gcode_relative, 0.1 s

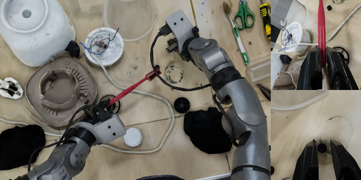R 424 -117 16, 51 26 -82, 44 -90 -1, 18. L 264 72 96, 67 -52 -53, -73 -38 -57, 10. Camera 113 30 964, 20 -3 -98, -14 -99 0

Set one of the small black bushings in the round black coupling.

T1 G91 G1 X0.0 Y0.0 Z0.0 A0.0 B0.0 C0.0 S6.8
T2 G91 G1 X0.0 Y0.0 Z0.0 A0.0 B0.0 C0.0 S0.0
